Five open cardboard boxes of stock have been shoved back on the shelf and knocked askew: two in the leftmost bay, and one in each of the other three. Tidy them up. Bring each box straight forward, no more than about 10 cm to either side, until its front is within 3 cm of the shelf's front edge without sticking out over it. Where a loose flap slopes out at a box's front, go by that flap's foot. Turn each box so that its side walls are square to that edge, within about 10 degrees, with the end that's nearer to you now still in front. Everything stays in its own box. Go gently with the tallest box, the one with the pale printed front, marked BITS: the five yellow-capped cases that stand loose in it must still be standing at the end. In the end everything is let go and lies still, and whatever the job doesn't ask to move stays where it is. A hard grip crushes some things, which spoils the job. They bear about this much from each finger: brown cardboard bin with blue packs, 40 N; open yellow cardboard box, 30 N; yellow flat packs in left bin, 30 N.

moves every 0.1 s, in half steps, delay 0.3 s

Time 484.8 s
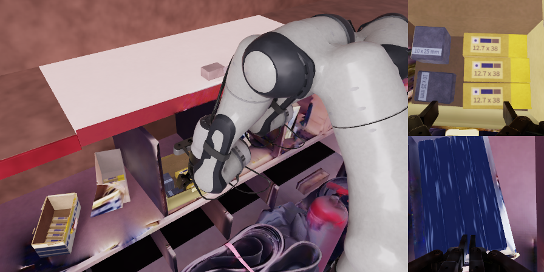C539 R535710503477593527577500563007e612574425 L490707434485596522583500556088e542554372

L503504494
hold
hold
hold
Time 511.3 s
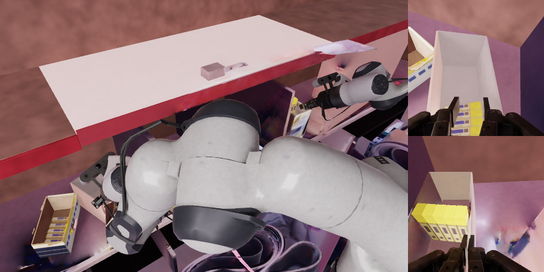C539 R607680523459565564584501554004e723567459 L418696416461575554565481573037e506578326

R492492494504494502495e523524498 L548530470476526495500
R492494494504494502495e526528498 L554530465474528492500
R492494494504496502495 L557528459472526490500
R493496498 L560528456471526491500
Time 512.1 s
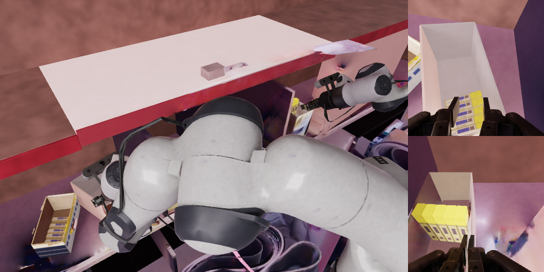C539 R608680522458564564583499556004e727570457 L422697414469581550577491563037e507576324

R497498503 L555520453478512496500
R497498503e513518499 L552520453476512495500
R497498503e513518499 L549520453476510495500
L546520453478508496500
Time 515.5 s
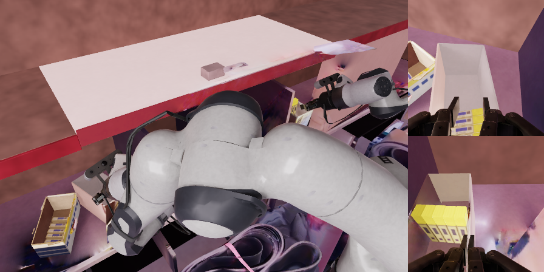C539 R607680522457563564583499556004e736584456 L417689417453568557568487572037e506577329

L446480535507508510500
L452492533502508509500
Re509516498 L455494530500508508500
Re509516498 L459494529498508507500
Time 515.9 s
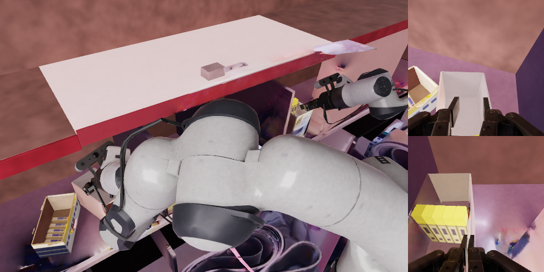C539 R607680522457563564583499556004e737585456 L409682422450561561568485571037e505580327

L463492525498508507500
L470492524497508506500
L479492519497508506500
L481494517497508506500
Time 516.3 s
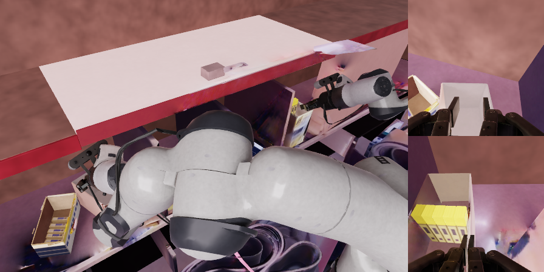C539 R607680522457564564583499556004e738587456 L404682425449560562568484571037e504585327

L484494518495508507500
Re506514497 L482494519495508507500
Re509516498 L481492520495508507500
L485492519497508506500
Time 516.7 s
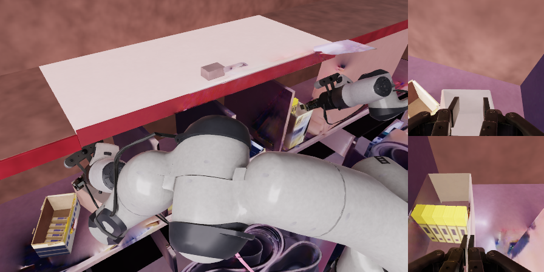C539 R607680522457563564583499556004e738588455 L401682426449560562568484571037e503587327

L489494518497508506500
L494494514497508506500
L497494511495508507500
L497494511495508507500
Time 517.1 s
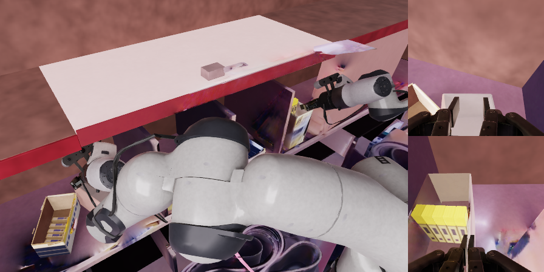C539 R607680522457563564583499556004e739589455 L399682427449560562568484572037e503588328

L497492511495508507500
L497494508497508506500
L498496507497506503500
hold
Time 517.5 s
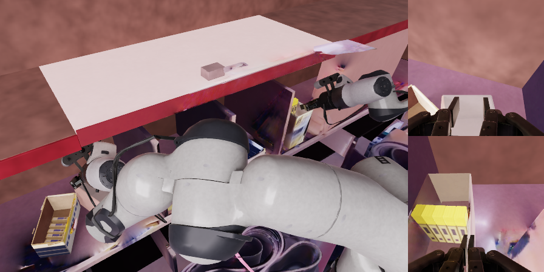C539 R607680522457563564583499556004e739590455 L399682428449559562569486571037e503589328

hold
hold
L502502496
hold
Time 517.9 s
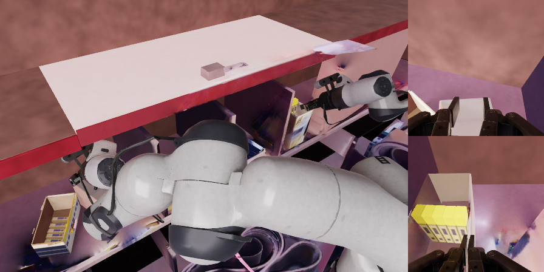C539 R607680522457563564583499556004e739590455 L399681429450559563571488569037e503590328

hold
hold
hold
hold
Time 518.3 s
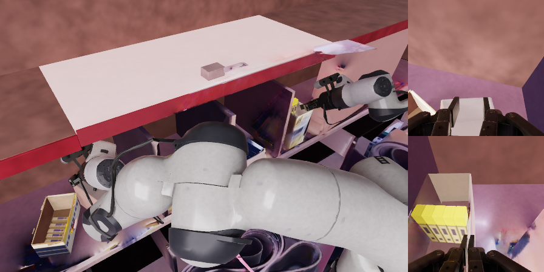C539 R607680522457563564583499556004e739590455 L398681428450559563571488569037e502590327

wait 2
R499502499499500501525 L491502508500500500508
R499502499499500501525 L481506515500500500508
R499502499499500501525 L457512530500498500507
R501502501500500500513 L434516543
R508492500 L424524553
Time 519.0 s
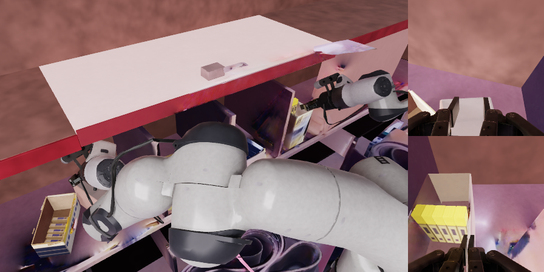C539 R607680521457564564583500556016e739590455 L399681429450560563572487569044e502592328

R514484498e512490484 L422532557500496500500
R528466483e524474467 L437544546497494497500
R537448469 L451552539493494495500
R549434453 L467552529490492492500
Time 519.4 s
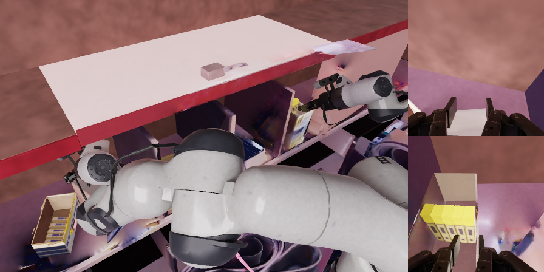C539 R606680520456564563583501556029e740591454 L391683434452561562572487569045e502598331

R557432441 L475546526489492491500
R552450450503500494500 L481530520492494494500
R557460443503500492500 L489512512496494496500
R561466439503500492500 L501504504499494499500
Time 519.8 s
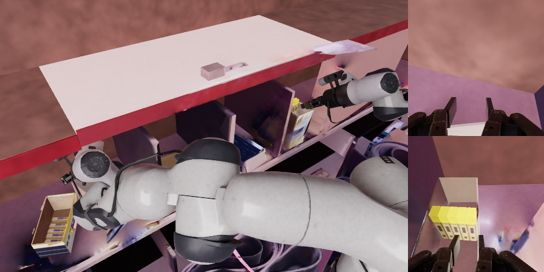C539 R609672515455563563583503556029e745589448 L387692438454567558570488570045e502607338

R552472450503500492500 L504500502500494497500
R555478448503502492500 L517498504499496499500
R557484446502502493500 L529494509497500500500
R549488456502502493500 L543494509494506500500
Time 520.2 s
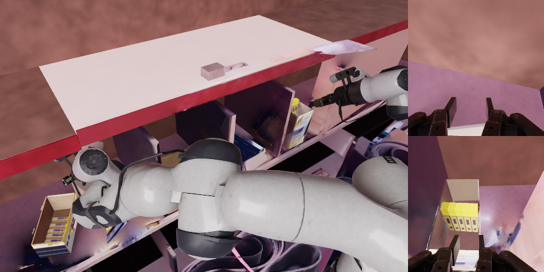C539 R614665507455563563582503557029e751585438 L386695438454569556570489570045e503610340

R543492464500502494500 L555494510493510498500
R534498480502500493500 L562494509490512498500
R523502490502500493500 L565494503489514499500
R517504498500500494500 L564494499489514502500
